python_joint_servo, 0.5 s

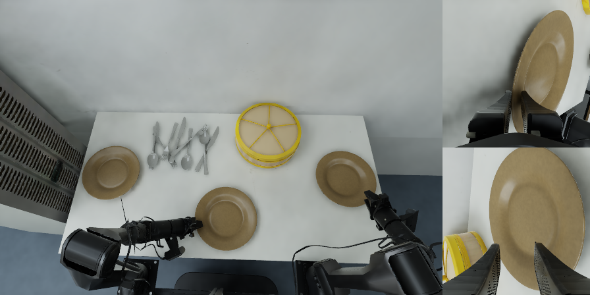R joints -72 96 -34 76 55 -58, 247 -488 102, 81 10 -57, -54 -23 -81, 28. L joints -17 92 -9 67 -42 73, 161 103 29, 20 -70 -69, 20 -66 73, 13. Camera 12 -1 990, 43 2 -90, 1 -100 -2
right.servo_j([-1.255, 1.677, -0.595, 1.331, 0.956, -1.012])
right.gripper.move(0.028)
left.servo_j([-0.288, 1.602, -0.164, 1.176, -0.727, 1.280])
left.gripper.move(0.013)

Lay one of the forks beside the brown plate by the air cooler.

left.servo_j([-0.283, 1.597, -0.156, 1.187, -0.711, 1.272])
left.gripper.move(0.031)
